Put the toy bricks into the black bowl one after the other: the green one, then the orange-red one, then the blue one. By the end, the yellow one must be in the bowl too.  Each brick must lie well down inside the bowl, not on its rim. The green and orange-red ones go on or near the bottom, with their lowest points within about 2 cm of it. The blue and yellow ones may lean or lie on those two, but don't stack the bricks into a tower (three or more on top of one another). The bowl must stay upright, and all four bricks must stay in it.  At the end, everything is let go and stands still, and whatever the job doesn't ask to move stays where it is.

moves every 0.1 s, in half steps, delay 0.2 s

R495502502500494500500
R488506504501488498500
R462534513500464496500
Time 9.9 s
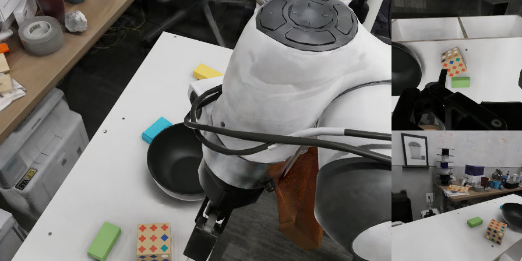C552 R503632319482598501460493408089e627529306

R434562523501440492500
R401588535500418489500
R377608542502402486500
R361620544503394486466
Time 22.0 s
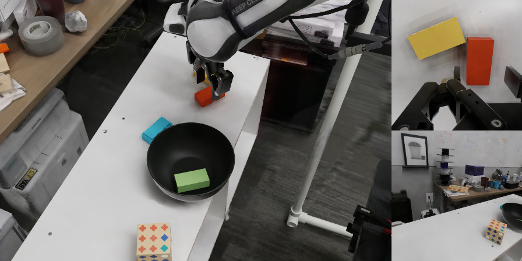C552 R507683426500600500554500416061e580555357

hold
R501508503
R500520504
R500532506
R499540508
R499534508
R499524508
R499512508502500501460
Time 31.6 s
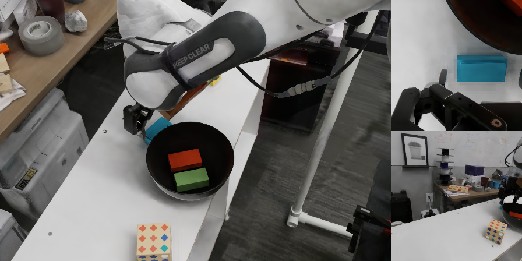C552 R479686402501600500435500424089e565560345

R493532501
R492522503
R490512504502500505460
R489504506502500505460
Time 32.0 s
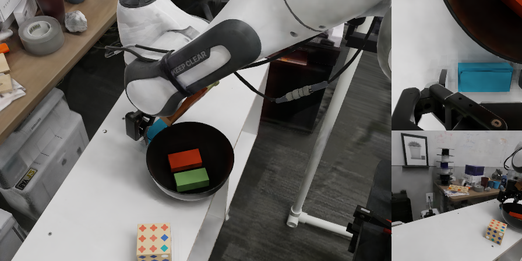C552 R480690401503600499435501424089e564562346

R490502504502500505460
R490502504502500505460
R491502505502500505460
R493504501502500505460
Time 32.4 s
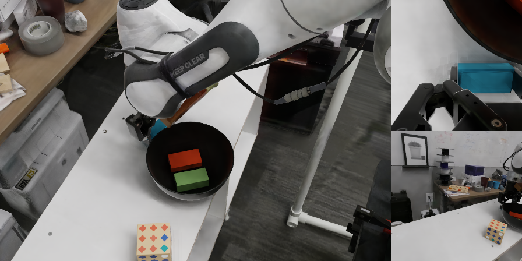C552 R480691402502600499435501424066e563563346

R496490500500500504460
R501476498499500502460
R503434497
R503392497
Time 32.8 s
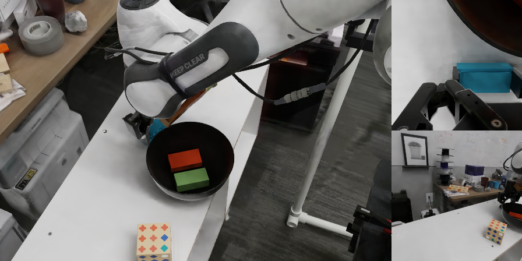C552 R478691402500600500434500425064e563563346

R507370494
R515366491
R521398485
R527434481498504495490
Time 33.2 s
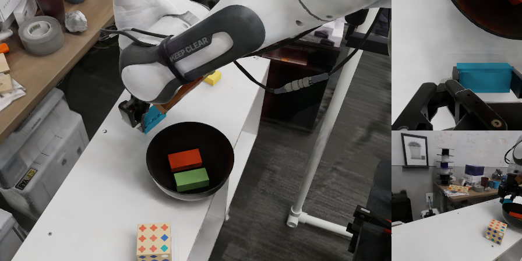C552 R476680403498600500434499425064e566559345

R547468450498520495490
R564488418498538495490
R590492375498558495490
R606488347502574496490
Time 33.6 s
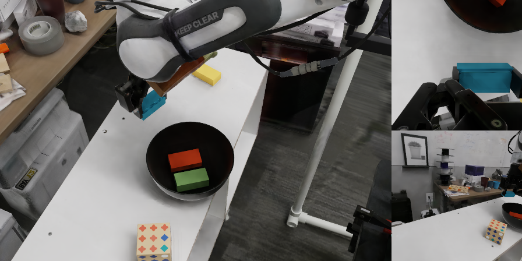C552 R478670401498600500430498428064e570553342

R615482342501576498490
R617478347503572499490
R600478390502554501490
R579480429502536501490
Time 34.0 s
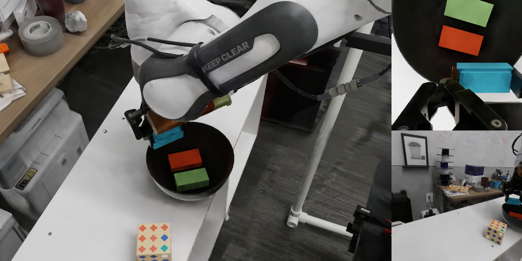C552 R487671382500600499410500456064e576545334

R557482467503520499490
R541486489503510499490
R529490497504504500490
R522492498
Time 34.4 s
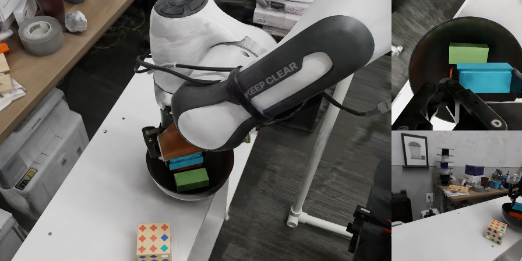C552 R495670370499600498403499474064e584539328

R519492495
R519492495
R517490496
R512492498
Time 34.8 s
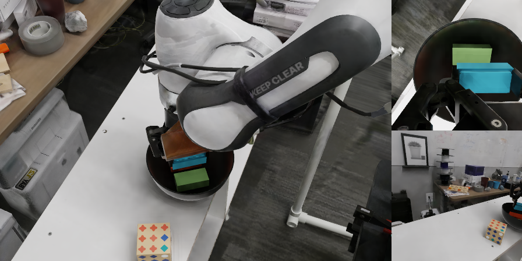C552 R496670370499600499403499476064e586538328

R506494500
hold
hold
R499504502
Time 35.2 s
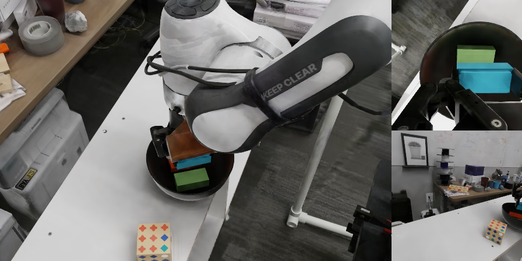C552 R498668369499600500403499475064e588537327

R497504501
R497504501
R497502501
R497502501
R497502501
R497502501
R497502501
R495516502498504499490
R493530501498508499490
R491554501500510500490
R487572499500512500490
R490574498498510499490
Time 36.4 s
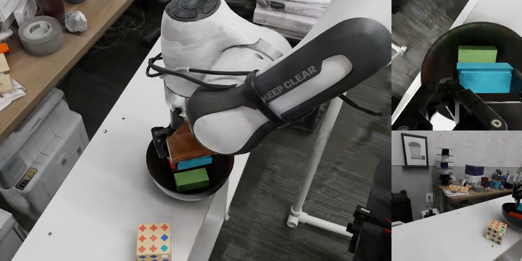C552 R498670370500600500403500477064e587538327

R493568497498506499490
R493546497
R491526496
R489510495497504503514
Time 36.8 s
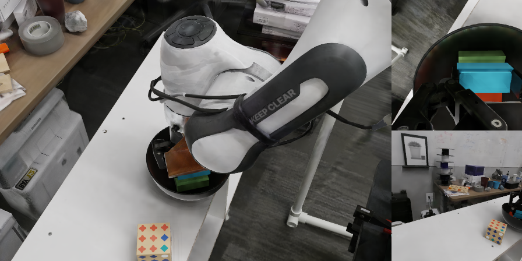C552 R498680370501600501402501480064e581541329

R489502495495504502512
R489498495495502502512
R490498494495502502507
R492488494
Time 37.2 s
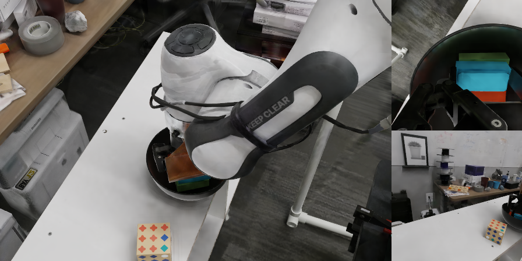C552 R498683370501600502402501480072e579542329

R492476494
R495450496
R500424494
R508422512496494498500
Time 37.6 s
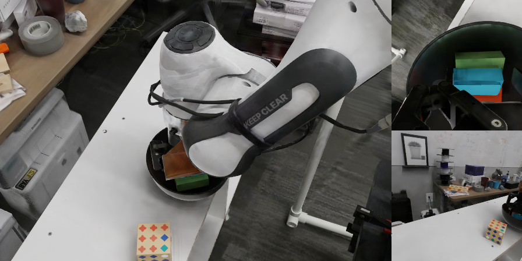C552 R497681371499600501402499482076e580542329

R516426530497488497500
R527450576497474497484
R534472618498462495484
R538488654498454495487
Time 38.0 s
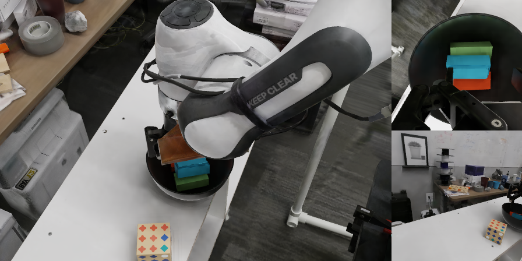C552 R495672373498600501402498479074e583540329

R538498671498450495500
R530504675498446495500
R524508672495446496500
R519514670495444496500
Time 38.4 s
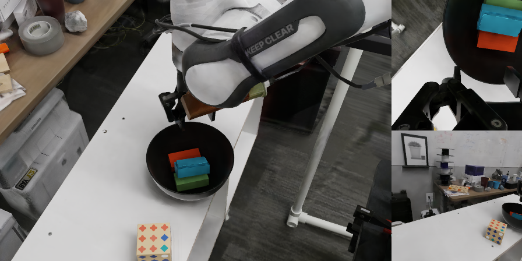C552 R501669395498600502409499459060e584541335

R514520670494444498500
R512546665494446498500
R510570660493448497500
R504580627493456497500
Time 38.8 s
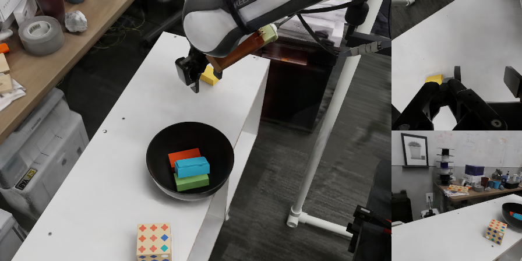C552 R506670421499600503423501436060e581547345

R496582600492466499500
R489560558494478500500
R484536528493486501500
R485512509493492501500
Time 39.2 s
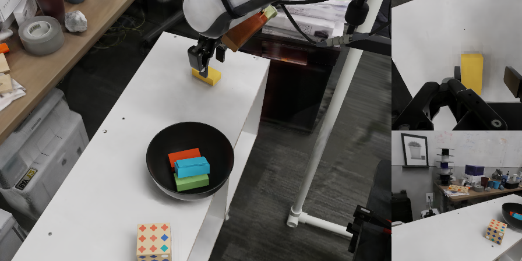C552 R509680441501600502437502422060e576558357

R488498502495494502500
R494494500495496502500
R498494499493496501500
R501496498493496501500
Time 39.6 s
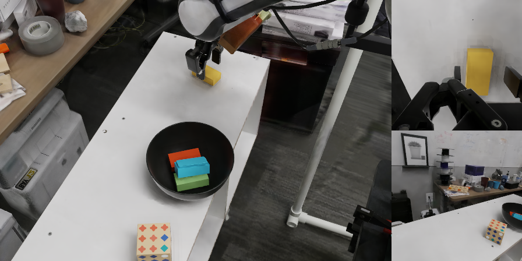C552 R507684443501600502440502420060e574563360

R500498500495498502500
hold
hold
hold
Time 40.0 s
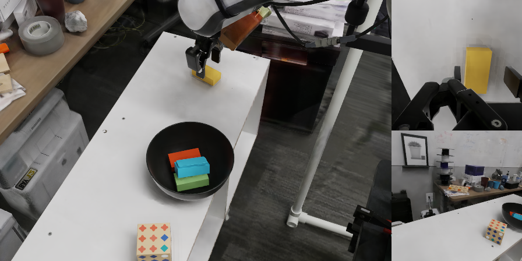C552 R507683443500600500441500419060e575563360

hold
hold
hold
hold
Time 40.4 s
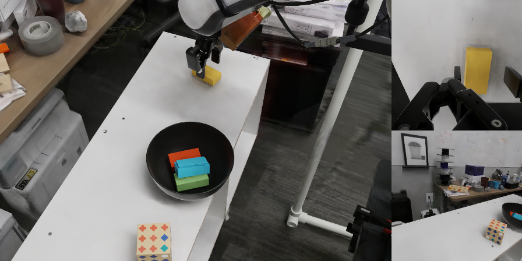C552 R507684443500600499441499419060e575563361

hold
R499500502
R498502504
R496514509501504498500
R495526513501506498500
R495532511501506498500
R497534512501506498500
R498526510
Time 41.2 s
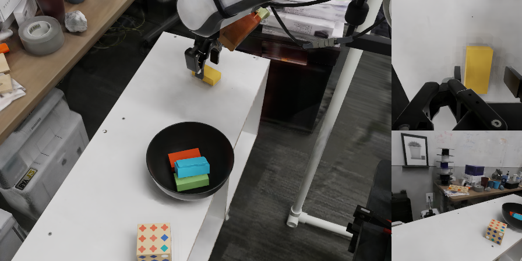C552 R507685443500600499441499419060e574564362

R498516510
R497506507502504501460
R497500507502504501460
R500500506502504501460
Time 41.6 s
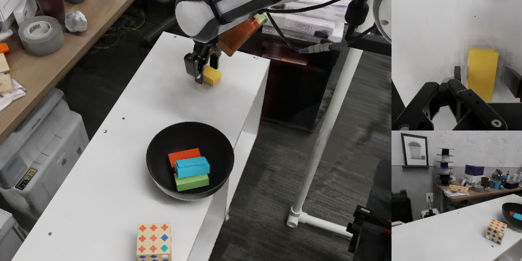C552 R507689444501600498440499420058e573567363

R500500506502504501460
R500502504502504501461
R500502504502504501468
R498486504502502501468
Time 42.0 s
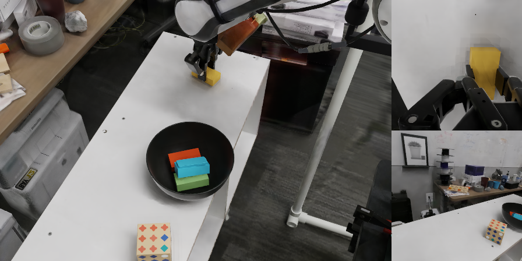C552 R506689444500600499440499420032e573567363

R499472502502502501468
R496428483502492501490
R495388459503484499490
R488370404501462498490
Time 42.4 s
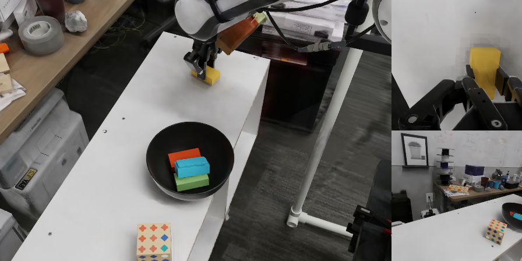C552 R506688445500600499439499421032e573566362

R487368352500442496490
R490404310500426494490
R494440288502418494490
R501472282502414494490
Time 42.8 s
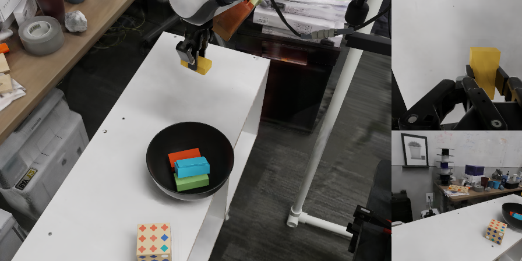C552 R499672435497600499453498412032e576558356

R503488289504412495490
R506494312507416499490
R507494332507422499490
R515492381509442499490
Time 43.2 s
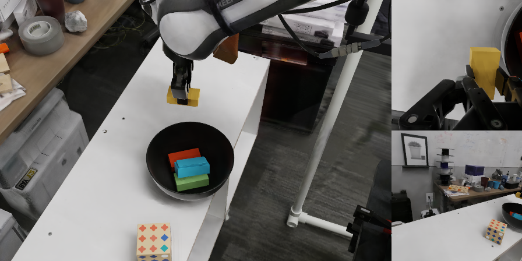C552 R493667404500600496491496400032e580547345

R519490423508458501490
R523490466508474501490
R524492490506482500490
R522492498506488500490
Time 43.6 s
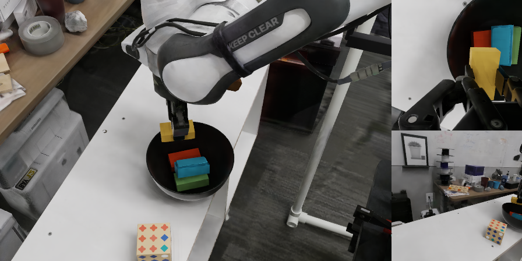C552 R491667385500600497517497402032e583543339

R520494499506490500490
R520494499506492500490
R519494501506492500490
R517492501506494500490
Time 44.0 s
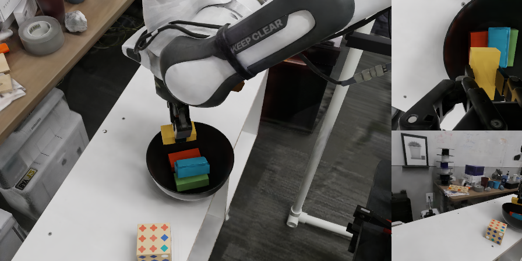C552 R492667384500600497520497402032e584542338

R513494501504496500490
R508496501
R504498502
hold
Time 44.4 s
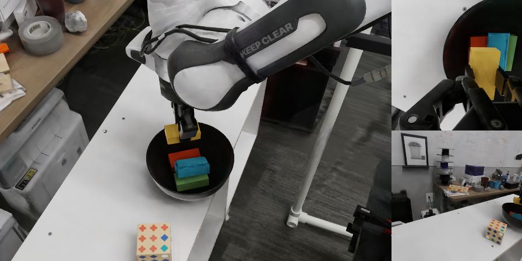C552 R494666384500600499523499403032e585541337

R498502504
R497504503
R497504503
R497504501
R496504500
R496504500
R496502500
R496502500
R495516502
R495530502
R495552502500498500490
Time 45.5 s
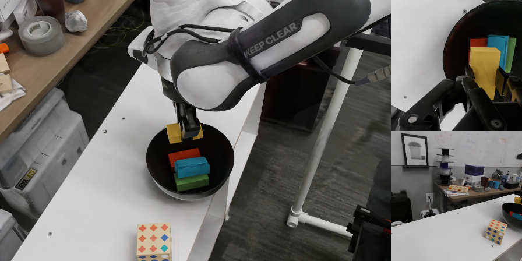C552 R495666384500600500523500403032e586541337

R495570502
R497570501
R499564502
R499542502
